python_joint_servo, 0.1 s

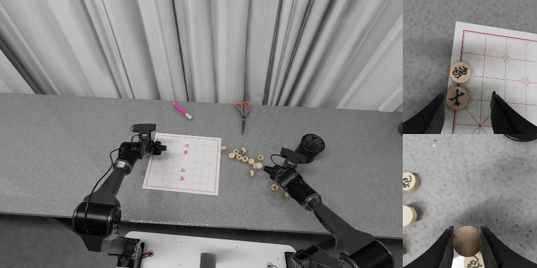R joints 28 74 -50 -25 50 61, 288 -240 66, 48 -12 -87, -36 -93 -7, 25. L joints -3 85 -58 -7 33 -3, 382 272 57, 53 -7 -84, 2 -100 9, 41. Camera -116 43 905, 56 3 -82, 6 -100 0
right.servo_j([0.495, 1.297, -0.871, -0.439, 0.877, 1.062])
right.gripper.move(0.025)
left.servo_j([-0.055, 1.490, -1.011, -0.117, 0.573, -0.055])
left.gripper.move(0.041)

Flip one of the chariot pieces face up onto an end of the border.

right.servo_j([0.513, 1.295, -0.843, -0.427, 0.703, 1.060])
right.gripper.move(0.018)
left.servo_j([-0.063, 1.488, -1.011, -0.282, 0.644, -0.113])
